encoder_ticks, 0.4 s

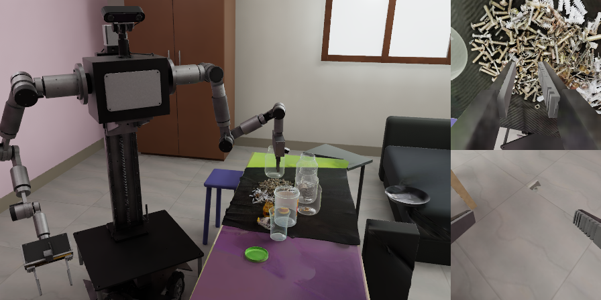R joints 72 -70 -96 -75 24 5 -3, 393 -394 -48, 77 2 -64, 1 -100 -1, 92. L joints -90 -80 36 -113 -3 119 -6, 218 674 108, -3 6 -100, 86 -51 -5, 21. Torso joints 511. Base. Camera 1652 -445 860, -82 47 -34, 50 87 0
2872,1248,951,1198,2318,2108,2018,92,1021,1141,2454,768,2013,3406,1982,21,511,0,0,2048

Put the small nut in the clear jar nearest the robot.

2872,1248,951,1198,2318,2108,2018,92,1184,948,2494,578,1968,3347,2127,22,511,0,0,2048
